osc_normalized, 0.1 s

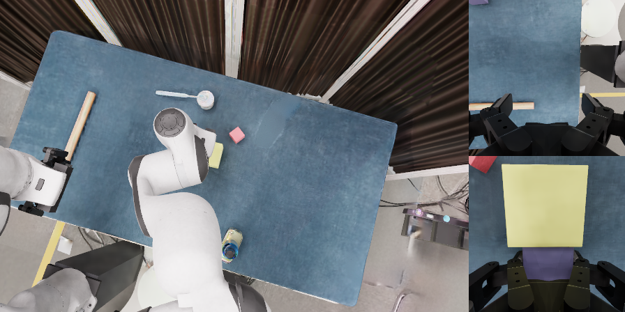R 519 29 45, -2 -2 -100, -100 -8 3, 44. L 326 248 301, -4 1 -100, -100 1 4, 85. Camera 403 -150 1107, 13 4 -99, 30 -95 0

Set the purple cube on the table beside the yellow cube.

[-0.001, -0.002, -0.007, 0.004, 0.002, -0.007, 0.90, 0.000, 0.000, 0.000, 0.000, 0.000, 0.000, -1.00]
